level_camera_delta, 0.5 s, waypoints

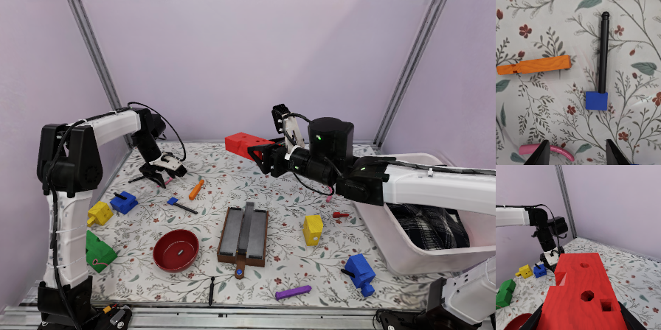R 28 335 464, -71 17 68, 70 17 69, 60. L -285 566 593, 23 97 -7, -42 4 -91, 50. Camera 649, 0 64 77, 100 1 0

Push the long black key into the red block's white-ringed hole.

R501486501503501502460 L498512486491501503499
